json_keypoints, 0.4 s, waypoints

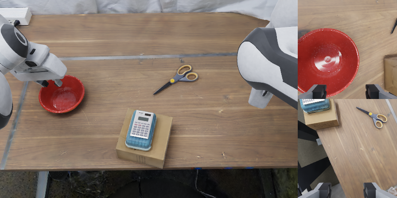R 407 -238 320, 0 0 -100, 91 -42 0, 41. L 547 347 144, -12 -40 -91, -27 -87 41, 49. Camera 25 43 876, 53 -1 -85, -3 -100 0
{"right": {"points": [407.1, -238.2, 440.4, 379.3, -225.6, 320.3, 435.1, -251.3, 320.4]}, "left": {"points": [561.3, 395.0, 253.0, 537.9, 317.3, 158.0, 556.4, 377.5, 129.4]}}

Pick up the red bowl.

{"right": {"points": [407.0, -238.4, 440.2, 379.1, -225.6, 320.2, 435.0, -251.4, 320.3]}, "left": {"points": [609.0, 489.9, 189.4, 581.8, 406.9, 100.9, 599.4, 460.9, 68.9]}}
